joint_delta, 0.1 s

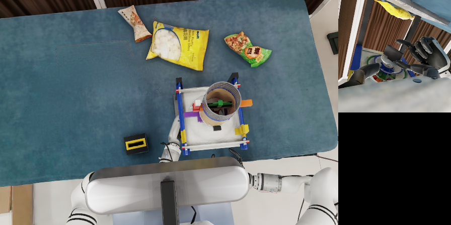R joints 26 -88 -20 -52 -135 91 -118, 267 -200 111, 96 27 8, -22 90 -37, 53, tips 0 93 128, -12 138 148, -18 69 92, -34 75 80, -50 77 69. L joints -77 -126 -18 -74 22 71 -38, 382 -151 127, 19 -95 24, 92 9 -38, 80, tips 2 81 135, 15 151 146, 21 69 88, 37 74 78, 53 78 69. Camera 199 -6 1119, 22 -3 -97, -11 -99 0

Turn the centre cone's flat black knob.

R499499500501499500499507t500501499i500500500 L468488497517475513494506t500500500i500500500m500500500
